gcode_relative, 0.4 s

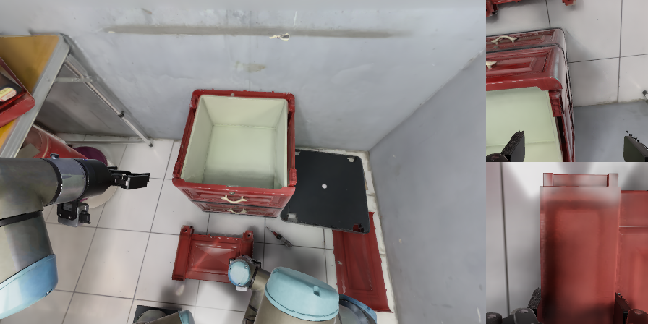R 267 -17 60, 9 -3 -100, 0 100 -3, 61. L 460 280 646, 42 -5 -91, 13 99 0, 88. Camera 296 -44 1135, 41 7 -91, 9 -100 -4

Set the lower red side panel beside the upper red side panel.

T1 G91 G1 X-0.1 Y-1.2 Z-1.0 A-0.3 B0.1 C0.0 S87.6
